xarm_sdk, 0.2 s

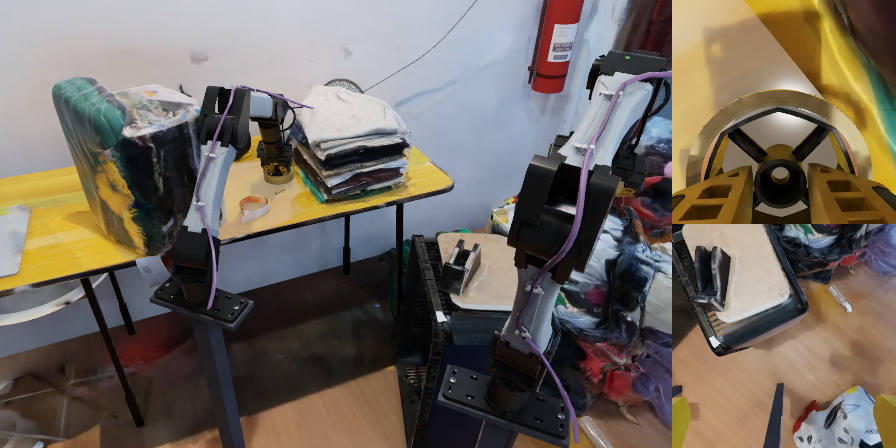R 274 -358 297, 44 1 -90, -1 -100 -2, 93. L 531 418 27, 32 9 -94, 27 -96 0, 25. Camera -568 -247 721, 75 33 -57, 40 -92 0
right.set_servo_cartesian([274.0, -357.8, 297.2, -178.9, -26.0, -1.2])
right.set_gripper_position(850)
left.set_servo_cartesian([531.4, 417.8, 26.6, -179.8, -19.4, 15.4])
left.set_gripper_position(227)

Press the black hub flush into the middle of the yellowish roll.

right.set_servo_cartesian([273.9, -357.7, 297.2, -178.9, -26.0, -1.2])
left.set_servo_cartesian([530.3, 417.4, 41.0, -179.6, -18.6, 15.1])
left.set_gripper_position(0)
